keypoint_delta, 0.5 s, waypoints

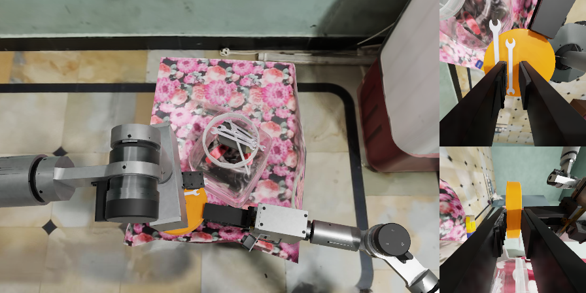R -34 700 101, -98 2 18, -2 -100 1, 19. L -95 665 130, 1 100 0, 15 0 -99, 16. Camera 917, -3 95 31, 100 3 0

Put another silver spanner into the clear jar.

R500501500499479500500518500 L499514502498500506500499497
